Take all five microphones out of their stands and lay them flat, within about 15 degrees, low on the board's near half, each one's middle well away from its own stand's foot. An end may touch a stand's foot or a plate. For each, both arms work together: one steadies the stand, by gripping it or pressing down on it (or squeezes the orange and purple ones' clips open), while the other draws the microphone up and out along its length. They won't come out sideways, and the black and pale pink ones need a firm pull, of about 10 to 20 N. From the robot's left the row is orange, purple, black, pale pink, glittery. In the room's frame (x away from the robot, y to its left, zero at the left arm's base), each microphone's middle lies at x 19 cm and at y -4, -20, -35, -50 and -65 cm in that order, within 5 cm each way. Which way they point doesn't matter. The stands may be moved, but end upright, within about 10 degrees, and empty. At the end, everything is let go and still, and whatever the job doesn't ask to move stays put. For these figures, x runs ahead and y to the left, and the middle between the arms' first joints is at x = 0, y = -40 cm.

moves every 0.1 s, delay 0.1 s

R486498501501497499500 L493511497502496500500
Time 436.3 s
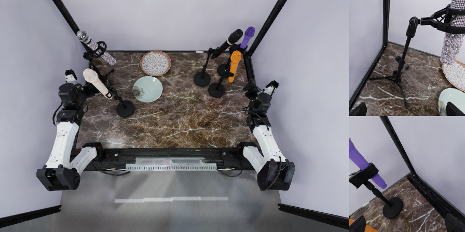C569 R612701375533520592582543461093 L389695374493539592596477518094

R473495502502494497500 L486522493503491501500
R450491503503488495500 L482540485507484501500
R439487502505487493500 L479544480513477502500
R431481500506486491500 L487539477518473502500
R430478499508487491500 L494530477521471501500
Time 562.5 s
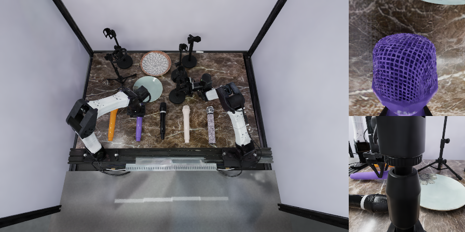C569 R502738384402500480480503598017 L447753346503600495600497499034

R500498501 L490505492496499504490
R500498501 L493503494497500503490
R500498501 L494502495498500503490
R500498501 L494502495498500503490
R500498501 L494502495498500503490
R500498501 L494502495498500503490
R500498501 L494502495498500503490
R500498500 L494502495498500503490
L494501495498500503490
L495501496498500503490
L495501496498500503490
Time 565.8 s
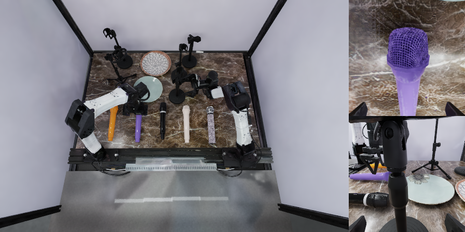C569 R513731389401499485485501599093 L446741346500600492600500500092

R511488493498495500500 L496479498
R503492491499495500500 L497488499
R501492493500496500500 L499490501
R501493493500496500500 L501490503
R501494494500497500500 L502490504502501498500
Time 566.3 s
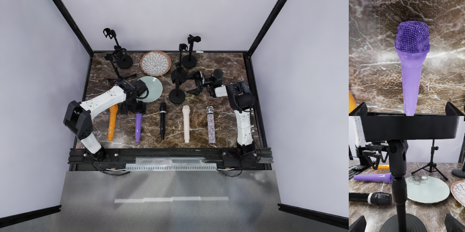C569 R516729389401499483483502598093 L444738345498599489600502501092

R501494495 L503491504502501498500
R500495497 L502495503
R500495498
R500495500
R500496500
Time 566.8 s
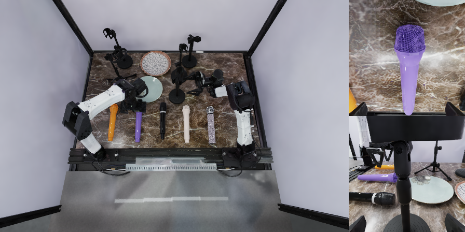C569 R516728387402499480480503598093 L445735346500600492600500500092

R500498501
hold
hold
hold
hold
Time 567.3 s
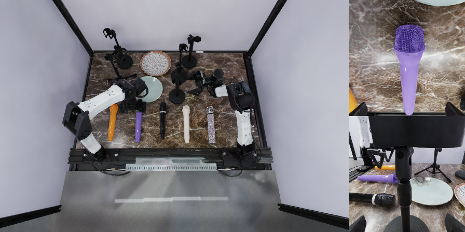C569 R516727387402499480480502598093 L445735346500600492600500500092

hold
hold
hold
hold
hold
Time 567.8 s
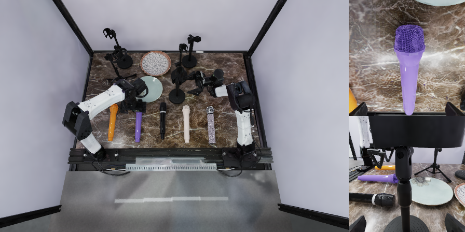C569 R516727387402499480480502598093 L445735346500600492600500500092

hold
hold
hold
hold
hold
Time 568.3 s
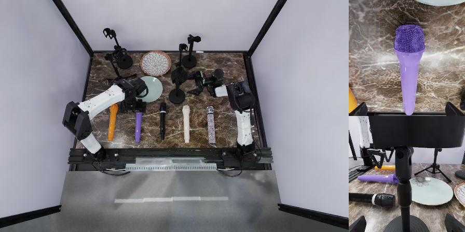C569 R516727387402499480480502598093 L445735346500600492600500500092

done
